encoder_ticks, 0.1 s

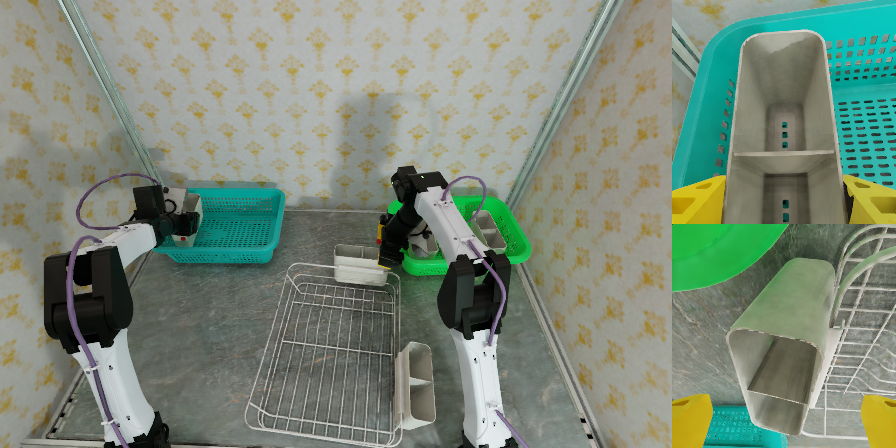R joints 12 136 136 -82 -20 107, 462 -142 139, 5 36 -93, -100 6 -4, 77. L joints 16 120 88 -6 4 13, 568 420 132, 79 10 -60, 2 -99 -13, 51. Camera -100 -41 810, 70 2 -72, 3 -100 0
2189,3593,3593,1117,1826,3270,77,2232,3408,3048,1983,2099,2194,51

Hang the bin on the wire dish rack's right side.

2192,3520,3579,1152,1825,3236,79,2232,3320,3030,2001,2100,2192,11
